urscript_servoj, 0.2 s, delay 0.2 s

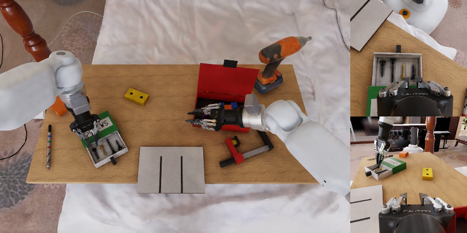R joints 8 45 -52 74 59 -4 -47, 589 -25 220, 19 89 -42, 98 -21 0, 30. L joints -52 -56 114 -67 -37 -40 76, 486 294 174, -32 -8 -94, -58 81 13, 16. Camera 147 -7 987, 50 3 -87, 6 -100 -1
servoj([0.1370, 0.7869, -0.9158, 1.3002, 1.0288, -0.0642, -0.8140]) # right
rq_move(180) # right
servoj([-0.9148, -0.9829, 1.9956, -1.1632, -0.6529, -0.7046, 1.3327]) # left
rq_move(215) # left

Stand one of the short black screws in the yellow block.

rq_move(179) # right
servoj([-0.8887, -0.9749, 2.0035, -1.1910, -0.6207, -0.6883, 1.2897]) # left
rq_move(255) # left
